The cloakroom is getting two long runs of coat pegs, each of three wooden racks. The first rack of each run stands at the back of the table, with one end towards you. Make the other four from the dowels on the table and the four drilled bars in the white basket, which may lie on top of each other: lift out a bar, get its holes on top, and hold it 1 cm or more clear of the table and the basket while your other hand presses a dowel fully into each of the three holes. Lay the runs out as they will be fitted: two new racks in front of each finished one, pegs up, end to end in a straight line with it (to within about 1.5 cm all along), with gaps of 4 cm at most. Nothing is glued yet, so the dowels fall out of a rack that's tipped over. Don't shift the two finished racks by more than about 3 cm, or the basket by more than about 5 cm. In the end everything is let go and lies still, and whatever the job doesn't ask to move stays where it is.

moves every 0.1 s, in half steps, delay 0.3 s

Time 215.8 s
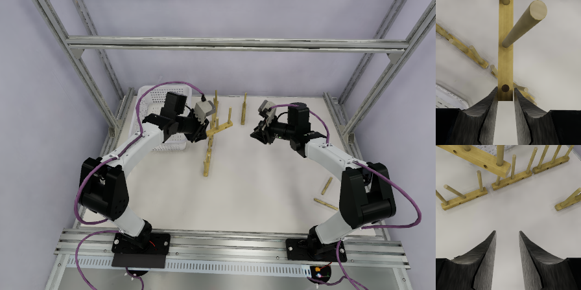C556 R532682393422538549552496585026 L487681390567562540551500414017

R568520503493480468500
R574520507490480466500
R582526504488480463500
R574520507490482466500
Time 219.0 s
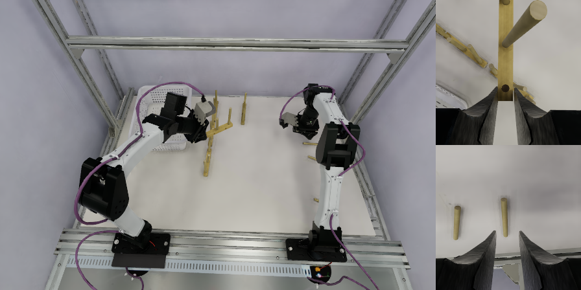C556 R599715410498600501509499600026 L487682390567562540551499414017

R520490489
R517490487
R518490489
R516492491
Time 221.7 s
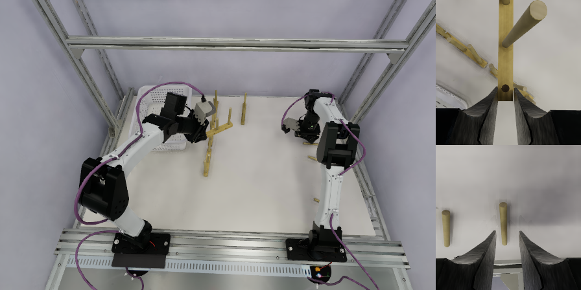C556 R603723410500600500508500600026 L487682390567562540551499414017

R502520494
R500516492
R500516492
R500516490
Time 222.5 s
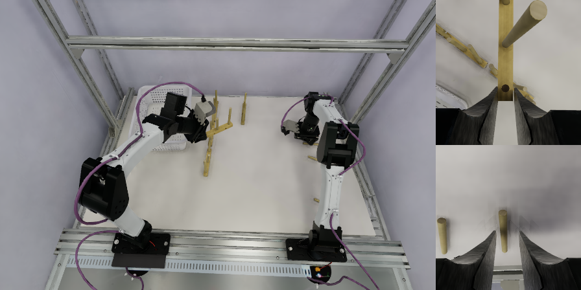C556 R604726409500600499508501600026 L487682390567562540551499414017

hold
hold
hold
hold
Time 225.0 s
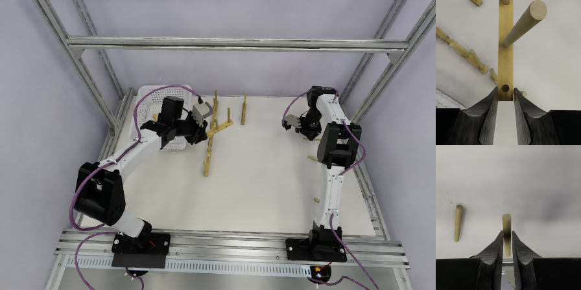C556 R600716407489599496510505599008 L488681390571556544553500415017

R433376487524526553493
R429376483523526555493
R425382479519526557493
R425392485513526557493
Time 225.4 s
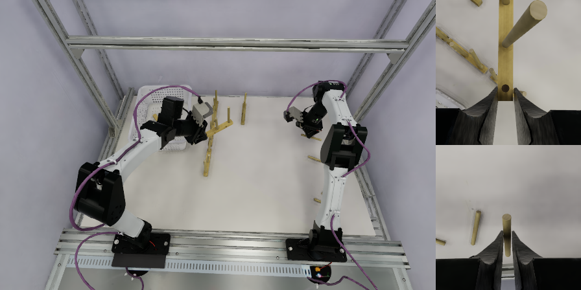C556 R594705405472596503518503598008 L487681390570556544553500415017

R423402482503526560493
R421404480503526562493
R421396478505526562493
R419388476509526560493
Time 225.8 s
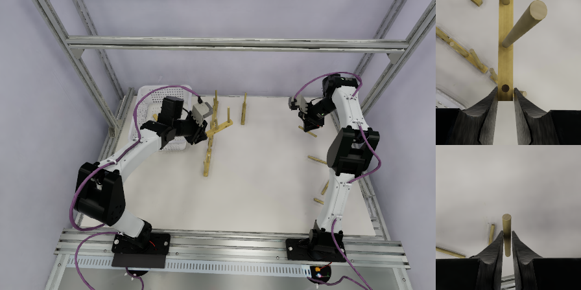C556 R585692403451586513528501596008 L487681390570556544553500415017

R415380480515526559493
R434402491514520547493
R430414495514518545493
R424422498514518543493
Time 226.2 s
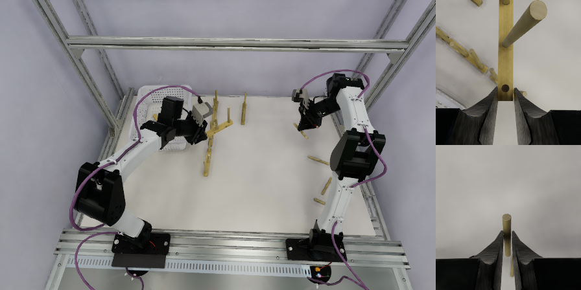C556 R577684398435574517537511592008 L487681390570556544553500415017

R426432493512516541493
R411426490516514539493
R404418494520512539493
R397424489518512539493
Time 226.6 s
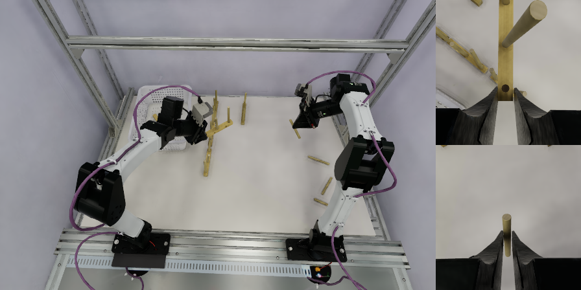C556 R568676394424560526545518587008 L487681390570556544553500415017

R422432500517510531493
R424434501517510531493
R422434502517510531493
R407440490516510533493
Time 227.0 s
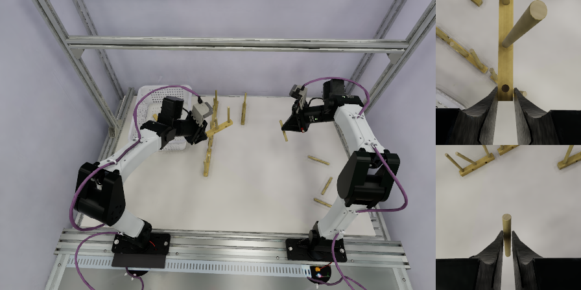C556 R555671390419549533547522585008 L487681390570556544553500415017

R422438496515506527493
R424430499519510529493
R428430503519514529493
R416438492517516531493
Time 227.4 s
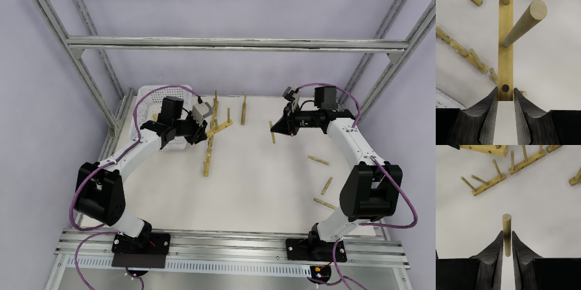C556 R543669386415539536548527584008 L487681390570556544553500415017

R432438497517512525493
R432430503519514525493
R434428505521518527493
R420434494519520531493
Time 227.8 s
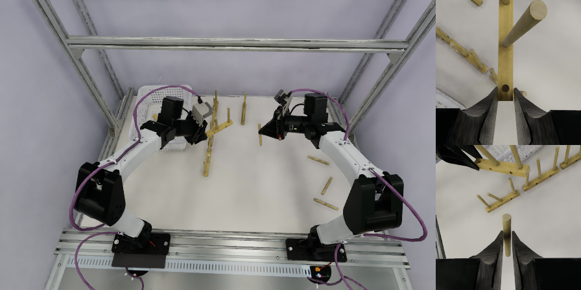C556 R532667382413530539547531582008 L487681390570556544553500415017

R434438493517514527493
R436428499519518529493
R438422505519520531493
R424424496520522535493
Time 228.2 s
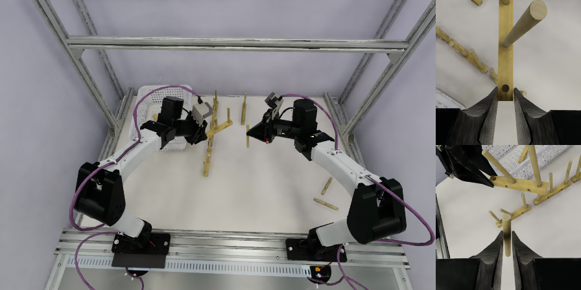C556 R521665379412522543548533581008 L487681390570556544553500415017

R436430493517514529493
R441432515522512533493
R442434539524508537493
R446446543522506535493
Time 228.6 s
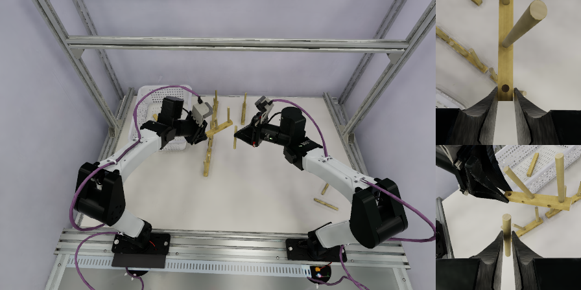C556 R510663376413514546548536580008 L487681390570556544553500415017

R444464545517496531493
R454454546519494529493
R462440548523492529493
R468430542525492527493
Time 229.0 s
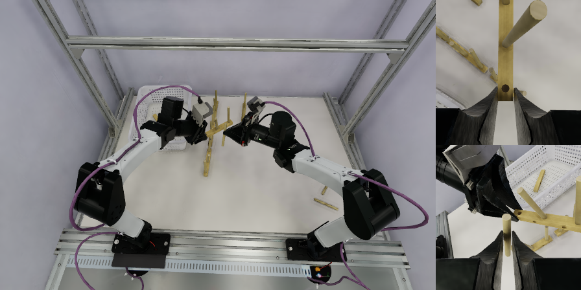C556 R502663380412505548546538580008 L487681390570556544553500415017

R474426533525494525493
R477428527523498521493
R479434525521500519493
R481442525519502517493
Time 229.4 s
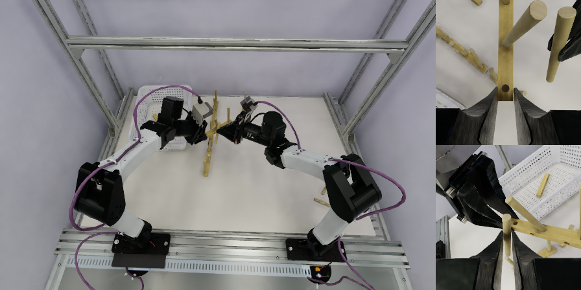C556 R498665385411500545541539582008 L487681390570556544553500415017

R483446525517502517493
R487446521517502515493
R485448521515508513493
R483448521513514513493
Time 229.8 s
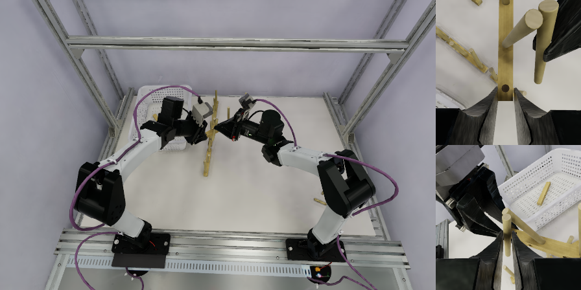C556 R496665388411496545540538584008 L487681390570556544553500415017

R483450519513512513493
R483450515513510511493
R487450515513508511493
R489448515513506511493
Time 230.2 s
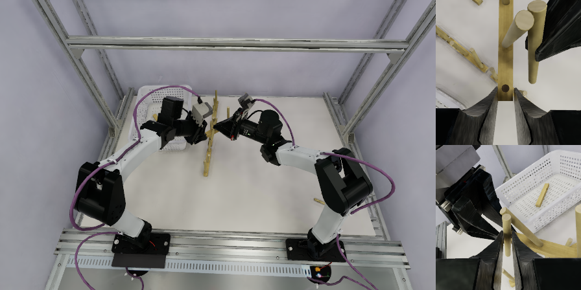C556 R495665389412496547542538583008 L487682390570556544553500415017

R489450513513504511493
R489450513513504511493
R490456508513502511493
R494468504508502508493
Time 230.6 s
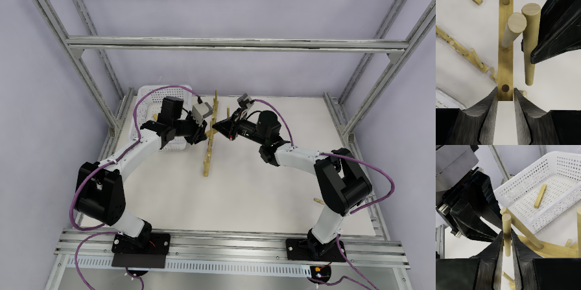C556 R494664390413495548543537582008 L487682390570556544553500415017

R498484502504502506493
R500494502
hold
hold
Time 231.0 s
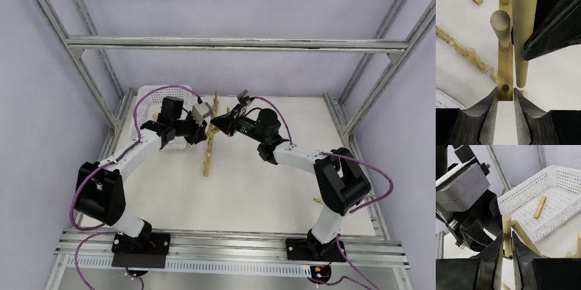C556 R493659391414489549543535583008 L487682390570556544553500415017

R500504500
R500504500
R500504498
hold
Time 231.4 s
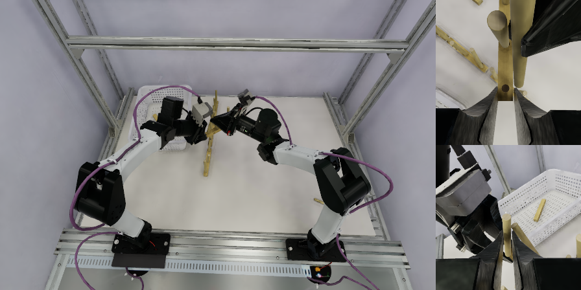C556 R493658391414488550543535583008 L487682390570556544553500415017

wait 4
R496506502498504498493
R492508504496510498493
R488510507494516498493
R486512511492522498493
R493518512492522496493
R492522508492518494493
R496526506494514492493
R498528506494512490493
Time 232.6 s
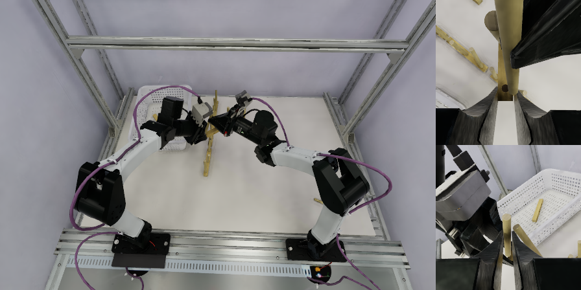C556 R491659391418489556549537579008 L487682390570556544553500415017

R502524508496510492493
R502524508496510490493
R502526506496510490493
R500526506495510488493
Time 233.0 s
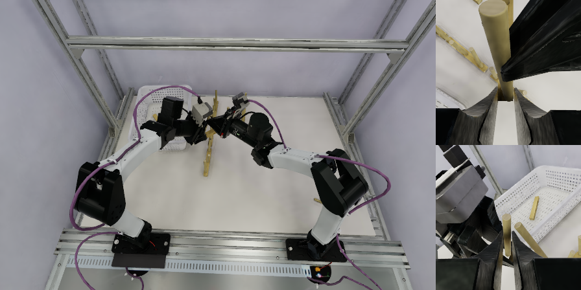C556 R489661391421492561554539575008 L487682390570556544553499415017

R500526506497510488493
R504520506500508490493
R504514506502506492493
R504510506502504494493
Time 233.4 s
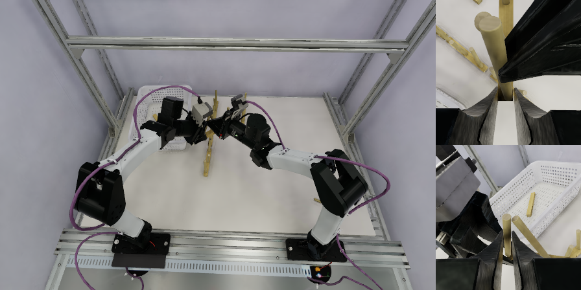C556 R489663391423496564557540572008 L487682390570556544553499415017

R504508504502504494493
R502508504502502494493
R502508502502502494493
R502508502
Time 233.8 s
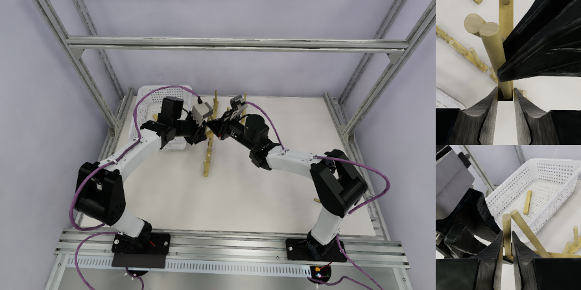C556 R489664392424497565559539570008 L487682390570556544553499415017

R502508502
R504508502
R502508502
R502508502
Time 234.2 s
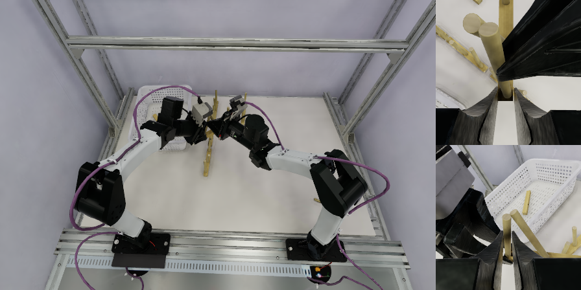C556 R489664392424497565560538571008 L487682390570556544553499415017

R502506500
R502506500
R502506500
R502506500
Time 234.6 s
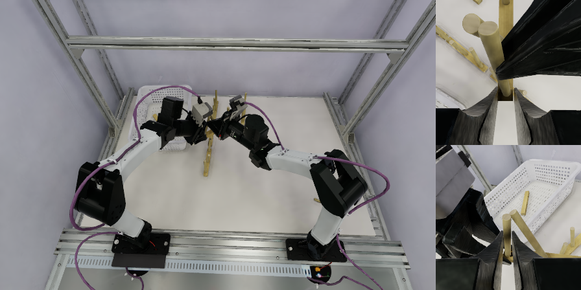C556 R489664392425498566561537571008 L487682390570556544553499415017

R502506500
R502506502502500496493
R504506502506500492493
R504508502510500490493
R504508504512500489493
R504508504510500490493
R504504504510500492493
R500502500517496487493
R496502494523492483493
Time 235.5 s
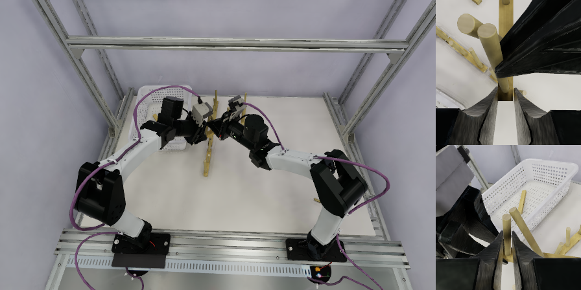C556 R489665392424499565562532572008 L487682390570556544553499415017

R494502490527490479493
R491504488529488479493
R494504490525490481493
R493504488523490483493
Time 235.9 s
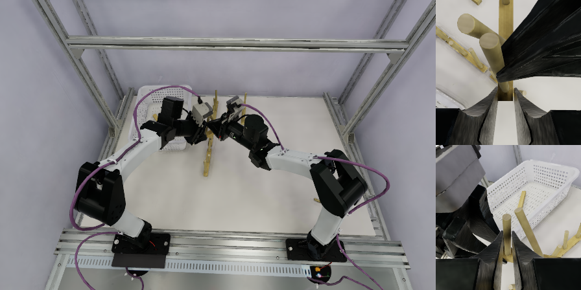C556 R489665391422498563560523576008 L487682390570556544553499415017

R491504488523488483493
R491504488521490485493
R494504490516492489493
R496504494510496494493
